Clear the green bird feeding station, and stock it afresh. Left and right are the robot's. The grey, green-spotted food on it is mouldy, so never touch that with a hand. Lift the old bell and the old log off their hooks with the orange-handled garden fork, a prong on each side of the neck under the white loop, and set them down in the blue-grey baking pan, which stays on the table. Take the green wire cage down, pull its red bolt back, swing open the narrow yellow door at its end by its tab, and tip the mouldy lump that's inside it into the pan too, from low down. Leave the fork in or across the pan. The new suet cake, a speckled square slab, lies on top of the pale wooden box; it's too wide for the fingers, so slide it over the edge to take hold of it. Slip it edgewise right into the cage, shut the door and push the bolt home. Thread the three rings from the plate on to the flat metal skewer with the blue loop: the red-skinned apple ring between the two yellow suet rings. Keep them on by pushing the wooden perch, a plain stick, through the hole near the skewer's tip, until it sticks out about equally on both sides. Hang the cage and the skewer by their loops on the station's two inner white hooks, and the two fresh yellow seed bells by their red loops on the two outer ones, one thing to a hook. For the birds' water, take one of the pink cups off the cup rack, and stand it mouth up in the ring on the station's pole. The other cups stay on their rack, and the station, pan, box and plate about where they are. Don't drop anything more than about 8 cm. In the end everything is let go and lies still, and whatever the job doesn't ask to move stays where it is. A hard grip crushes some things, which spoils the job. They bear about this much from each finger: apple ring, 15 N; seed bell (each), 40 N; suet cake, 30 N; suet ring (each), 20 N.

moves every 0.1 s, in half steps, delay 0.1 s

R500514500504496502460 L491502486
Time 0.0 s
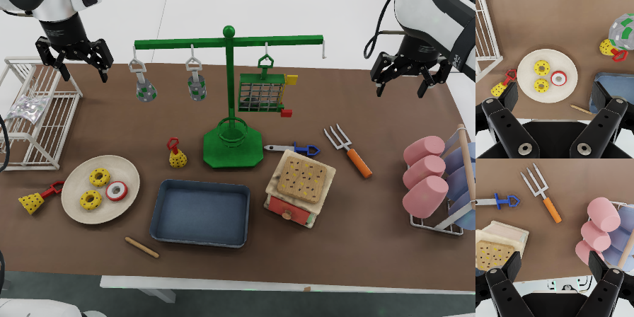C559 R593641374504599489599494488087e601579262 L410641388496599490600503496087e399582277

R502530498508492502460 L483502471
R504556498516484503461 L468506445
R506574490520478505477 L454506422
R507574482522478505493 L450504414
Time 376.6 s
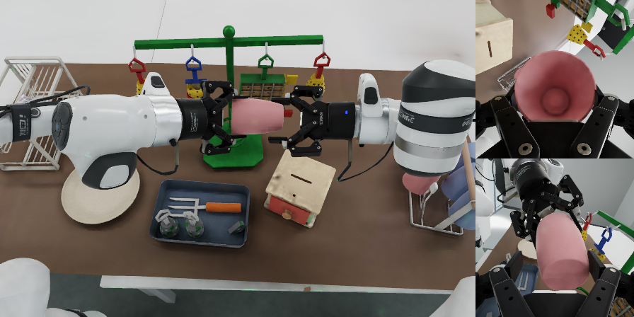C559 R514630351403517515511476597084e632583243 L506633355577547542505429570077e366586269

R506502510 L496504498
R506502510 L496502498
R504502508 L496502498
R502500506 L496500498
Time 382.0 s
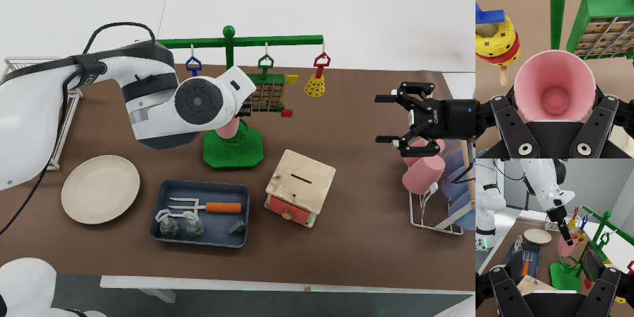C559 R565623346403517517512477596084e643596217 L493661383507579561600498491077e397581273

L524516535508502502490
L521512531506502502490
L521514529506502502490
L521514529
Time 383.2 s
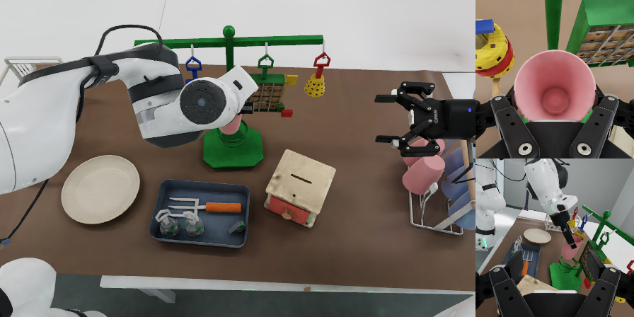C559 R565623346403517517513477596084e643596217 L494663388508577563599498490077e403581274

L508506508
L504502502
hold
L498496496
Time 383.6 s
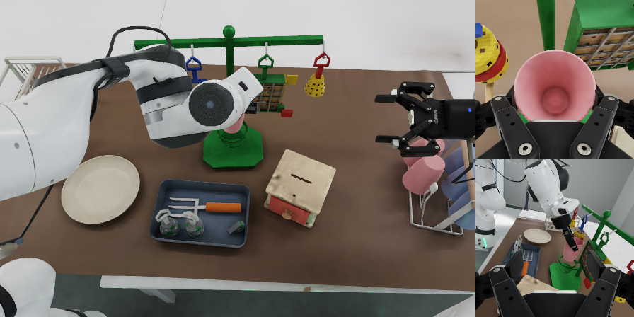C559 R565623346403517517513477596084e643596217 L496665389507576564599500489077e408582273

L496496496
L496498494
L498498492
L498498492
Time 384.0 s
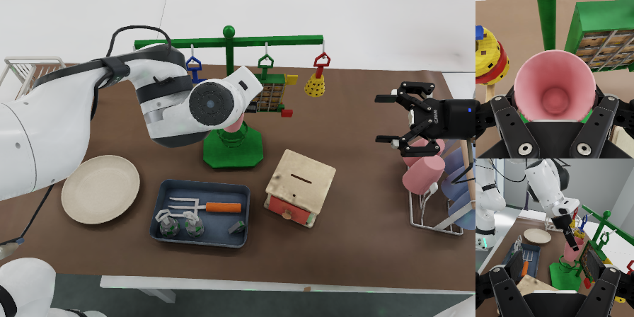C559 R565623346403517517513477596084e643596217 L496664390507576564599500490077e408582273

L498498492
L498498492
L498500492
L498502492
L498506492
L498506492
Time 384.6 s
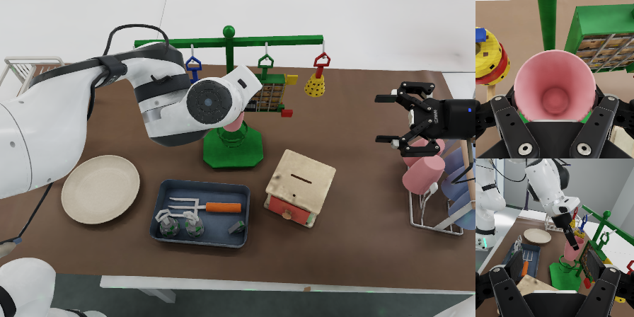C559 R565623346403517517513477596084e643596217 L496663390508576564599499490077e407582273

L498506494
L498504498
hold
hold
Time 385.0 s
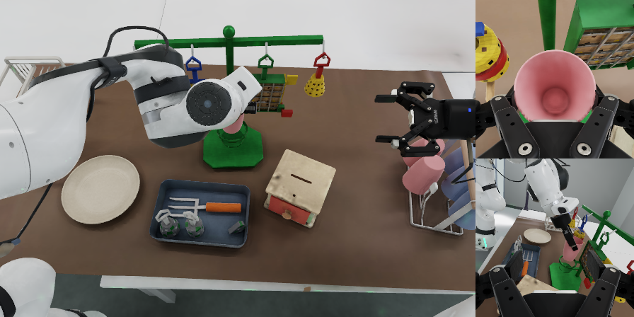C559 R565623346403517517513477596084e643596217 L496664389508577564599499489077e406582273

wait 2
L500502502496500502490
L500506502492500502490
L502514502482502505490
L504518506476504507490
L505522514478504507490
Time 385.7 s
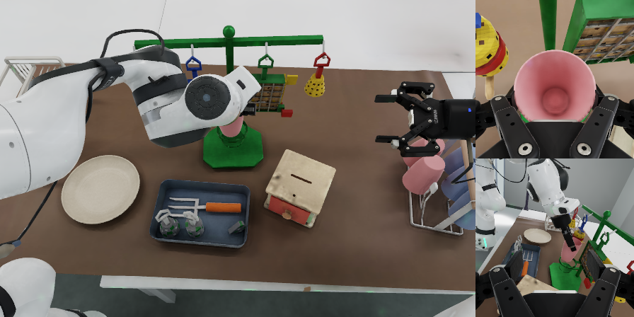C559 R565623346403517517513477596084e643596217 L495666387508581558599499488077e407582273

L507526524482502509490
L509532528492500508490
L511536530498498508490
L509542528502498508490
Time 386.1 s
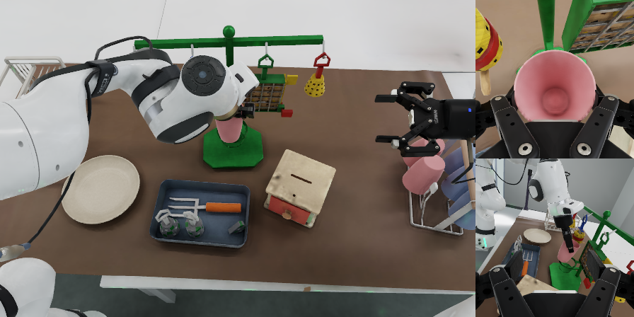C559 R565623346403517517513477596084e643596217 L495669386509587548599498485077e409582274

L507550524502496506490
L503550522502496506490
L501556518502496506490
L499562514500496506490
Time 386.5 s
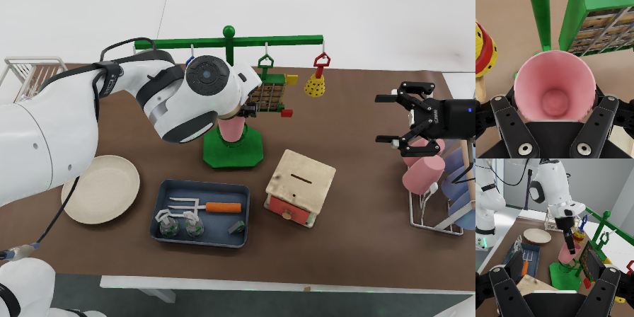C559 R565623346403517517513477596084e643596217 L496670388509587549599498485077e412583274

L496566510500496506490
L496570508498496506490
L494576504498496508490
L494574500496496508490
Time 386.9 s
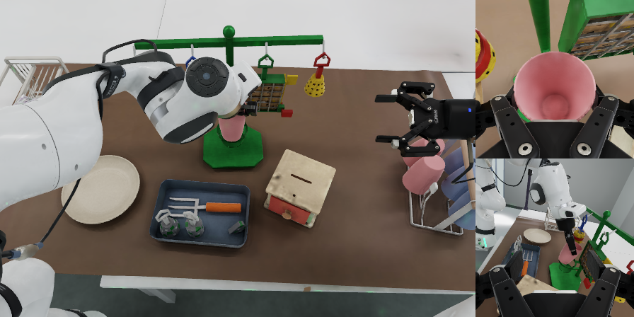C559 R565623346403517517513477596084e643596217 L497670390510586550599498485077e414583274

L494576496496496508490
L494576492496496510490
L494576490494496510490
L493574488494496510490
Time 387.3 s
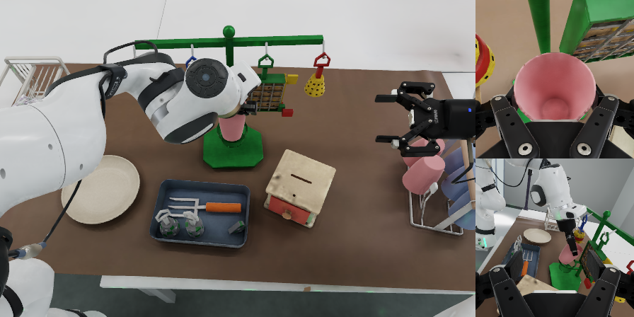C559 R565623346403517517513477596084e643596217 L497671391510585551599497485077e415583274

L493574488494496510490
L493574486494496510490
L493574486494496510490
L493574486494496510490
L493574486494496510490
L493574486494496510490
L493574486494496510490
L493574486494496510490
L493574486494496510490
L493574486494496510490
L493574486494496510490
L493574486494496510490
L493574486494496510490
L493574486494496510490
L493574486494496510490
L500500500500500500490
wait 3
L500498498
L500496498
L500490496502500500490
L498484496506500500490
L498480496514498499490
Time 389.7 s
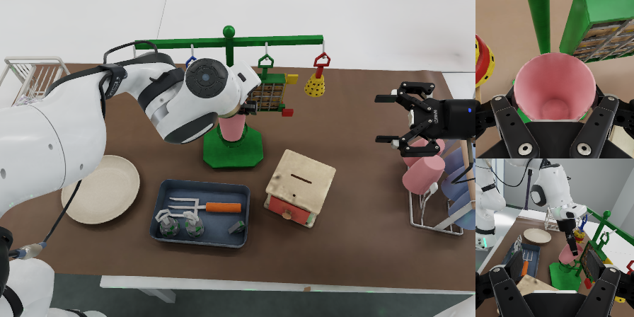C559 R565624346403517517513477596084e643596217 L497671391511585551599497485077e414583274

L496478496522496501490
L496480496528496499490
L498480496534496496490
L500482496534498494490
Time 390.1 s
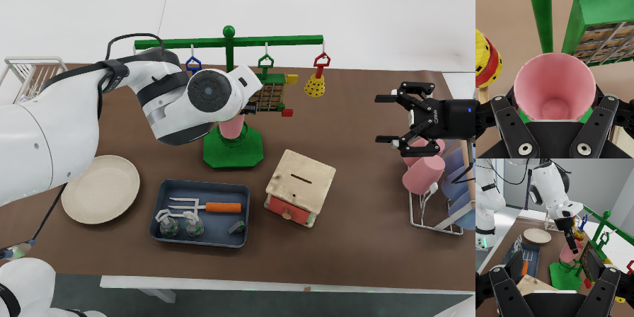C559 R565624346403517517513477596084e643596217 L496668391508580560599501486077e411582274

L502484496534498494490
L504488496528500495490
L506488496522500495490
L506492496514500495490
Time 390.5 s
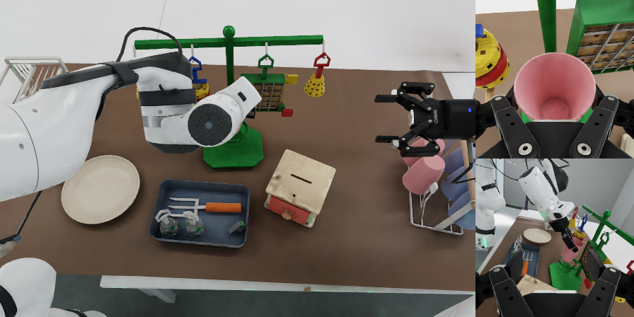C559 R565624346403517517513477596084e643596217 L495666391507569572599502488077e408582274

L504492498508500498490
L502492500506500498490
L502492500506500498490
L502494500506500498490
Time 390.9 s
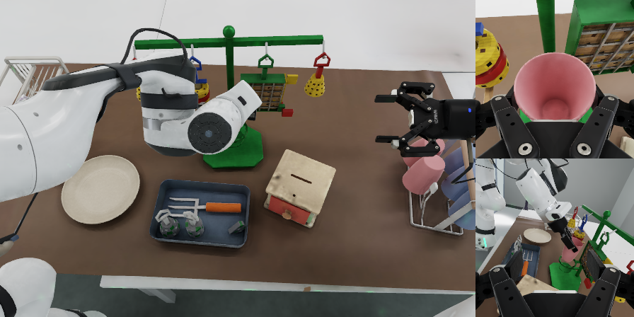C559 R565624346403517517513477596084e643596217 L496666390508567574599502488077e407582274

L502496500
hold
hold
hold
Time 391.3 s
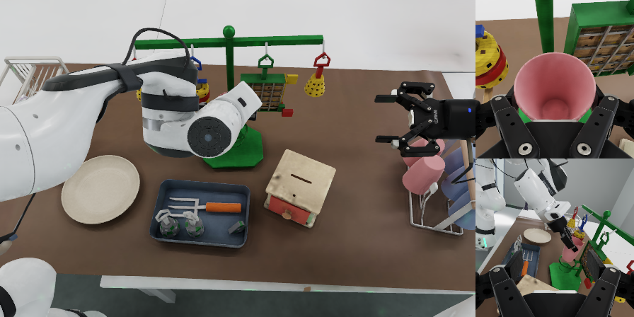C559 R565624346403517517513477596084e643596217 L496665390509566575599501488077e407582274

hold
L498502502
L498504502502500500490
L500510504506500500490
L502514504508500500490
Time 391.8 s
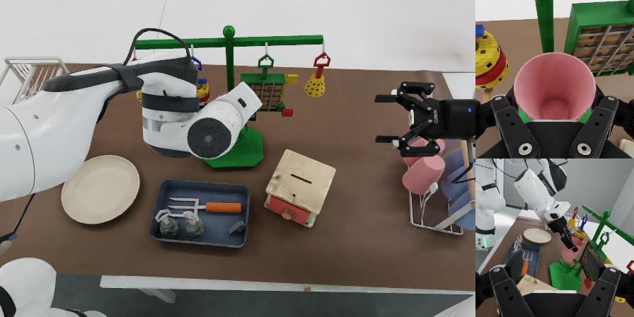C559 R565624346403517517513477596084e643596217 L496665390509565576599501488077e407582274

L502522506506500500490
L504528506
L504534508
L506540510
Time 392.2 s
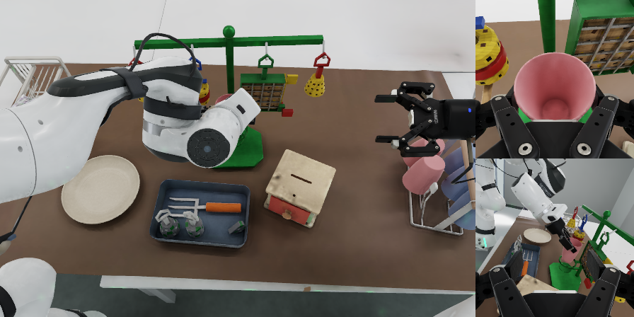C559 R565624346403517517513477596084e643596217 L496667390509563577599501488077e407582273

L509546512
L509546514
L509538516
L509534516
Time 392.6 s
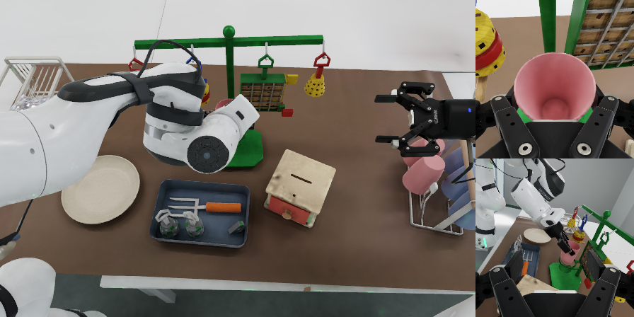C559 R565624346403517517513477596084e643596217 L495671389509563577599500488077e409582274

L509532514
L509530514
L509532514
L507532514
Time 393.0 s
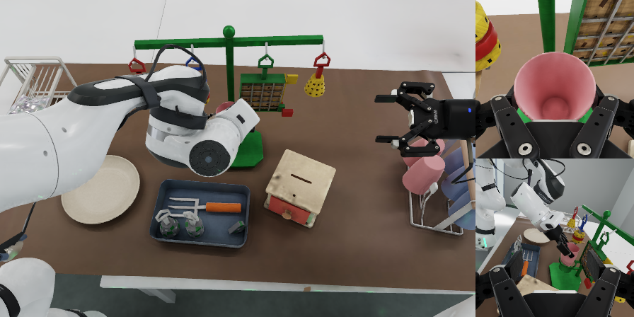C559 R565624346403517517513477596084e643596217 L496674389509563577599500488077e412582274

L507530514
L507528514
L507522514
L507518514
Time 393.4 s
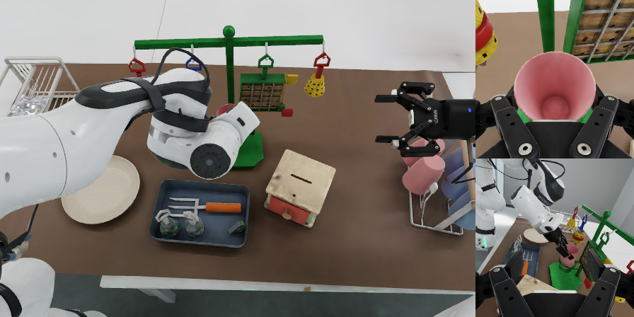C559 R565624346403517517513477596084e643596217 L496677389509563577599500488077e413583274

L505516514
L505516514
L505516514
L505514514
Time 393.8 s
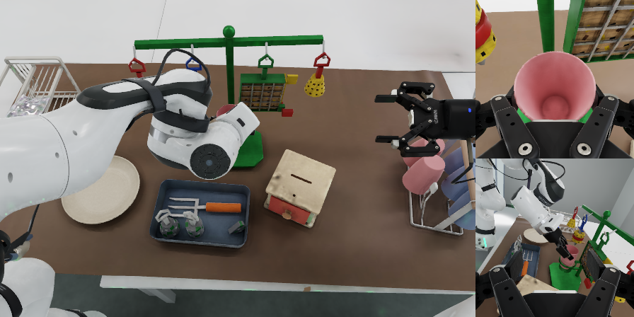C559 R565624346403517517513477596084e643596217 L496677389509563577599500488077e414583274

L505508512
L505500512
L504498506
L502498504
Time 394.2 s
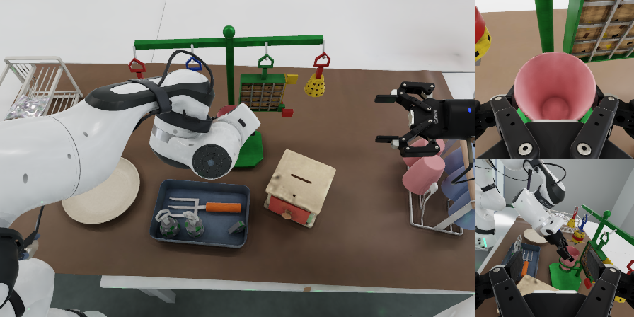C559 R565624346403517517513477596084e643596217 L496679391509563578599501488077e417584274

hold
hold
hold
hold
L500498498502500500514
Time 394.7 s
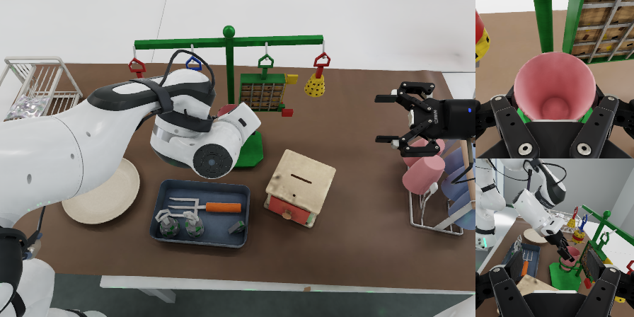C559 R565624346403517517513477596084e643596217 L497679391509562578599501488077e417584274

L500498498502500500510
L500498498502500500510
L500498498502500500507
hold
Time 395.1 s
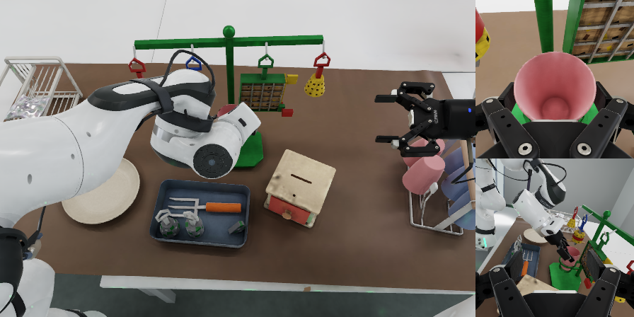C559 R565624346403517517513477596084e643596217 L497679391509562578599501488087e418584274

hold
hold
hold
hold
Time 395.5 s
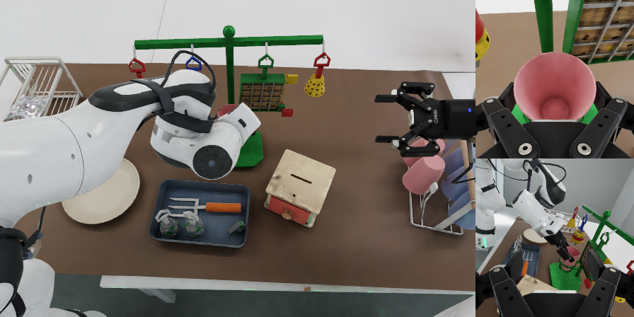C559 R565624346403517517513477596084e643596217 L497679391509562578599501488087e418584274

hold
hold
hold
hold
L498496494
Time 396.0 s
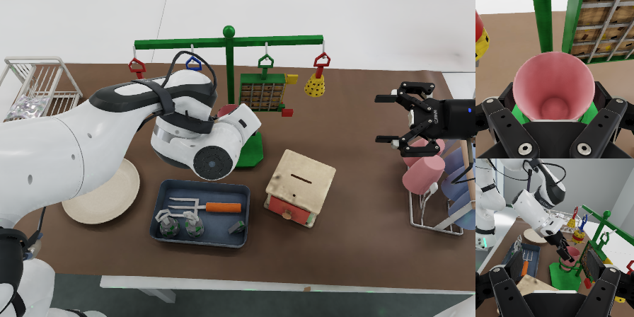C559 R565624346403517517513477596084e643596217 L497679391509562578599501488087e418584274

L498492490
L497484480
L495476470
L492468458
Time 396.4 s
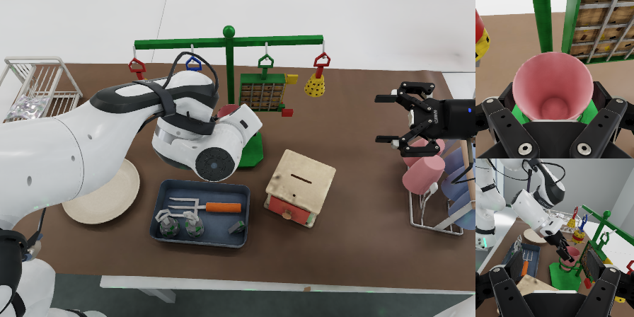C559 R565624346403517517513477596084e643596217 L497678391508561579599502488087e417584273

L490466448
L485458433494502498500
L480452421494504498500
L466438411494506500500
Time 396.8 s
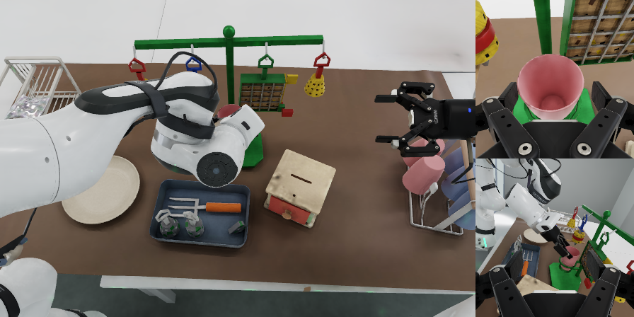C559 R565624346403517517513477596084e643596217 L497673386507560580600501490087e409582273

L454426406494506500500
L430416411492508500500
L412410416492508500500
L403414428492508500500e309530479
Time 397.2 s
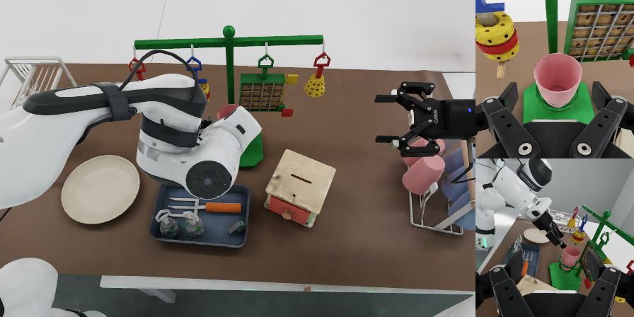C559 R565624346403517517513477596084e643596217 L493661376506559580600501491087e392581273

L397420435492508500500e322540468
L409440446492508500500
L426460453492506500500
L452486460490506502500
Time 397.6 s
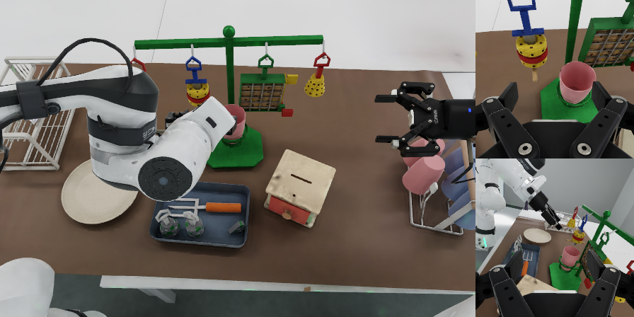C559 R565624346403517517513477596084e643596217 L481647370508558581599500490087e370585271

L472504467490504504500
L485514473490504504500
L489518476490502506500
L491516480490502504500
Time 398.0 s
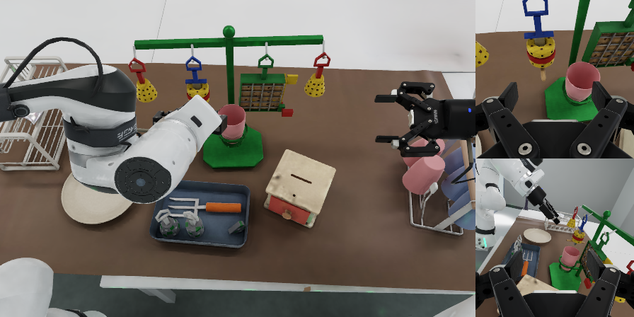C559 R565624346403517517513477596084e643596217 L478645368510558581599499489087e363588270

L491514480490502504500
L491510484492502504500
L492508490494502502500
L494504494
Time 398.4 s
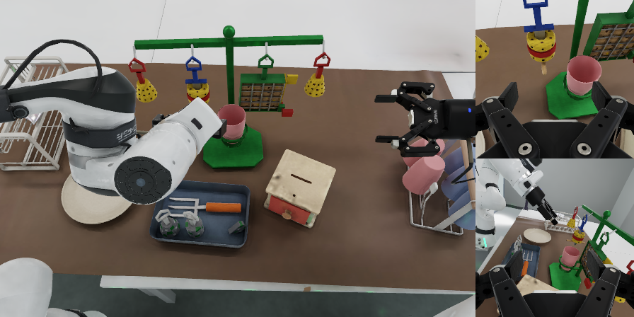C559 R565624346403517517513477596084e643596217 L477646366509561579599501488087e363587269

L498502498
hold
hold
hold
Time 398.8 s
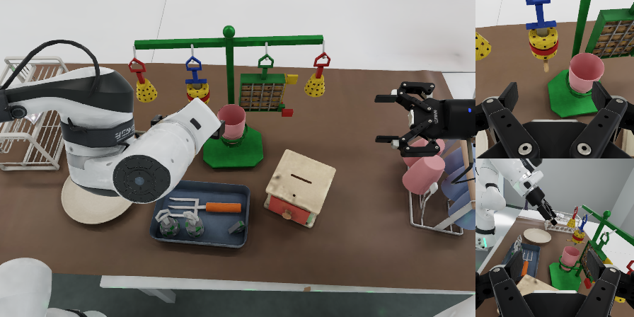C559 R565624346403517517513477596084e643596217 L476647366508562578599502488087e363587268

hold
hold
hold
hold
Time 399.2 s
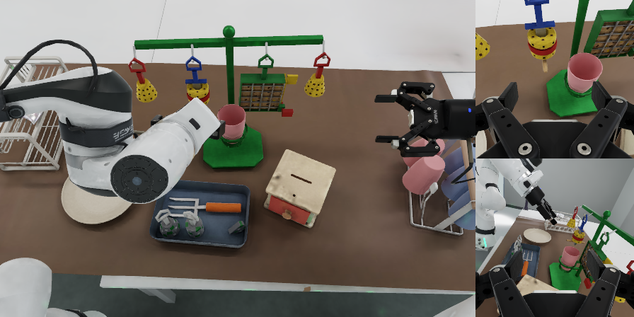C559 R565624346403517517513477596084e643596217 L476647366509562578599501488087e363588268

hold
hold
hold
hold
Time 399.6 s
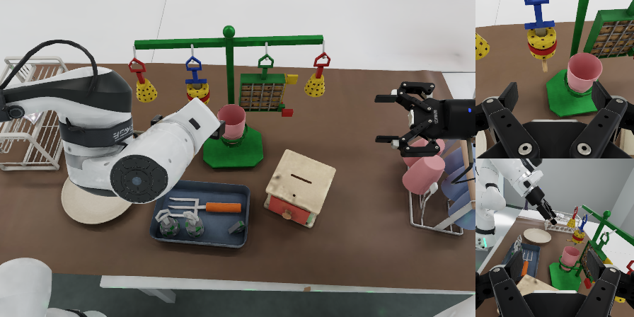C559 R565624346403517517513477596084e643596217 L476647366509562578599501488087e363588268

hold
hold
hold
hold
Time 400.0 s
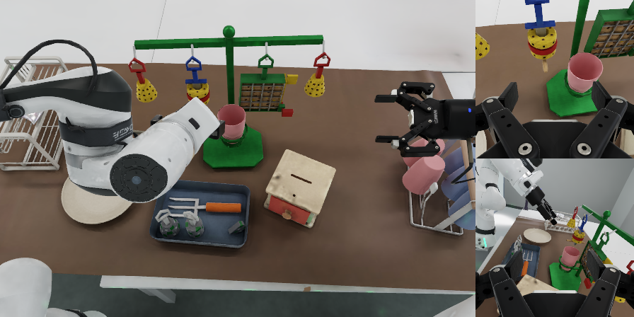C559 R565624346403517517513477596084e643596217 L476647366509562578599501488087e362588268

hold
hold
hold
